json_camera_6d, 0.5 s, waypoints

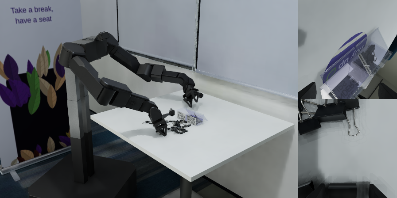R 83 189 1779, 39 83 40, 23 33 -92, 41. L 293 30 2087, 13 81 -57, 50 -56 -67, 60. Camera 802, 0 -94 -34
{"right": {"position": [0.083, 0.189, 1.779], "rotation": [0.891, -0.450, 0.061, 0.229, 0.329, -0.916], "gripper": 0.041}, "left": {"position": [0.293, 0.030, 2.087], "rotation": [0.858, 0.197, 0.475, 0.497, -0.555, -0.667], "gripper": 0.060}}

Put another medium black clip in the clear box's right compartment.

{"right": {"position": [0.083, 0.191, 1.781], "rotation": [0.890, -0.452, 0.059, 0.230, 0.333, -0.914], "gripper": 0.019}, "left": {"position": [0.293, 0.030, 2.087], "rotation": [0.858, 0.197, 0.475, 0.497, -0.555, -0.667], "gripper": 0.061}}
